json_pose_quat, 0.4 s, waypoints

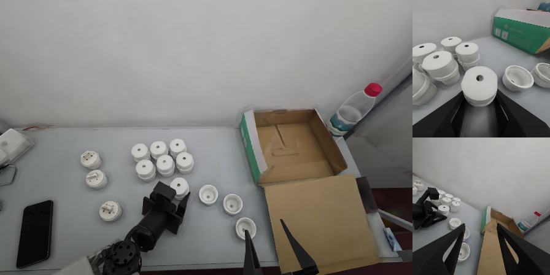R 339 -218 185, 98 17 -8, 19 -88 43, 62. L 466 -50 17, 79 -45 -42, -50 -87 0, 48. Camera 291 -103 565, 54 -4 -84, -3 -100 3
{"right": {"position": [0.339, -0.218, 0.185], "rotation": [0.090, 0.702, 0.224, 0.670], "gripper": 0.062}, "left": {"position": [0.466, -0.050, 0.017], "rotation": [0.138, 0.816, -0.216, 0.518], "gripper": 0.048}}

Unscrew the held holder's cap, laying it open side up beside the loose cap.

{"right": {"position": [0.344, -0.222, 0.214], "rotation": [0.151, 0.560, 0.378, 0.721], "gripper": 0.063}, "left": {"position": [0.453, -0.045, 0.114], "rotation": [0.226, 0.826, -0.218, 0.468], "gripper": 0.004}}
